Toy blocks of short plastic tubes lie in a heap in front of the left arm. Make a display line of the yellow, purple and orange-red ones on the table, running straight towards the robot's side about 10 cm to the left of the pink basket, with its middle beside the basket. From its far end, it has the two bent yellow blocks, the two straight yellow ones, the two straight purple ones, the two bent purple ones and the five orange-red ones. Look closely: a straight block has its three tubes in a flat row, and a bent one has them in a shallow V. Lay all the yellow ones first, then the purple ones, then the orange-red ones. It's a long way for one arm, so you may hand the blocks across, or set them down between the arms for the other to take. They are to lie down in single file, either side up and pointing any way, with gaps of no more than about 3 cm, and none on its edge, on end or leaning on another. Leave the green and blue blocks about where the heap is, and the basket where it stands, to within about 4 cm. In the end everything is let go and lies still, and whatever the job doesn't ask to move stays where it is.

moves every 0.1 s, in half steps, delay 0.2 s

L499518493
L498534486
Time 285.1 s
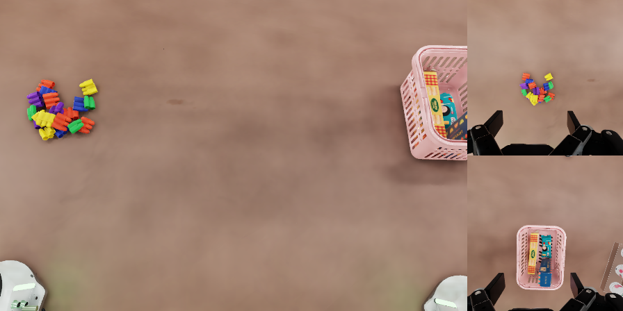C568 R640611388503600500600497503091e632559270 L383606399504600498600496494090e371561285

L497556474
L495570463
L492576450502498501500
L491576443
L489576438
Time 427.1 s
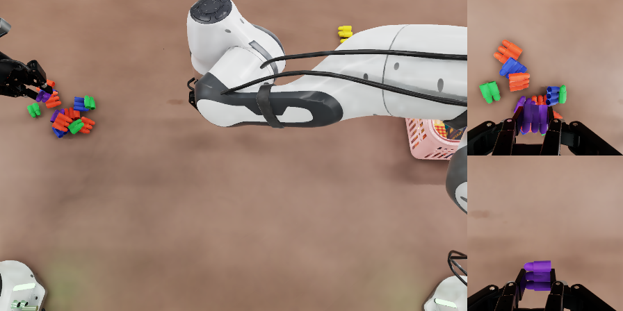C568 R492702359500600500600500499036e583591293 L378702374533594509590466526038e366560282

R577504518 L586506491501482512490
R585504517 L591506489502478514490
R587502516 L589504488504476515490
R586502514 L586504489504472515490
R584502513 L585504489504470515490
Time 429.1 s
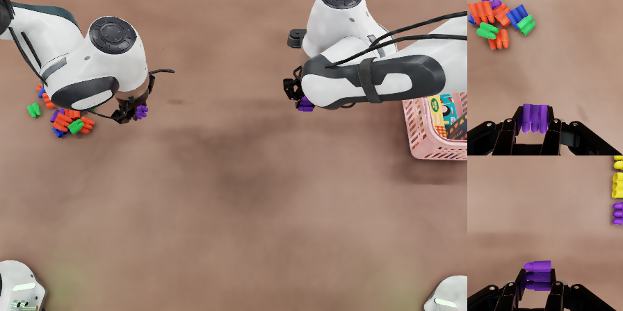C568 R550707372501600500600499500036e606574292 L443702362482597517547493588038e389564284

R578498523 L614536511497466516490
R578498523 L615540509496468514490
R578498523 L616540507496468514490
R578500523 L617542504494470513490
R578500523 L619544500493470510490
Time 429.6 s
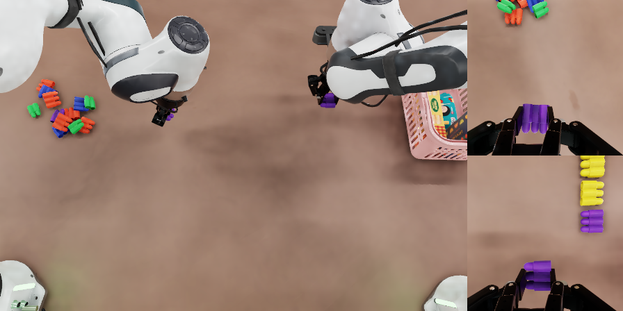C568 R566709376501600500600499500036e611572292 L459702360468594513526496596038e401572291

R576502522 L622546495491470509490
R575504524 L624548489490470508490
R570512524 L621556486489472506490
R562518524 L617562486489476504490
R542516519 L594562488488482501490e583606516
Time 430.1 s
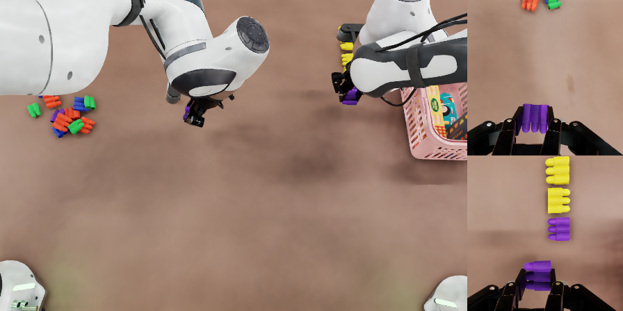C568 R582711379501600500600499500036e616571292 L478702360457590508507495600038e416585296

R523526517 L572572492489486499490e573598510
R508534517 L557576496489490499490
R501538518 L547572493490494498490
R498540519 L537572491490496498490
R499538522 L529570489488496497490
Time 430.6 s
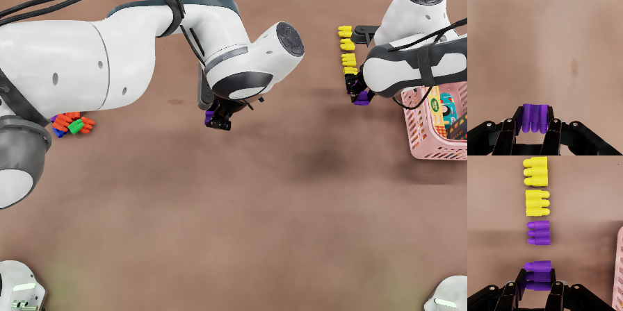C568 R587714379500600500600500500036e617572294 L486708360455589506501494600038e425595297

R499534522 L525566489488496497490e532552502
R499530522 L523562489489496495490e532548497
R498524523 L525556489491500496490
R497522521 L527556488489504495490
R498524519 L528558487487504494490
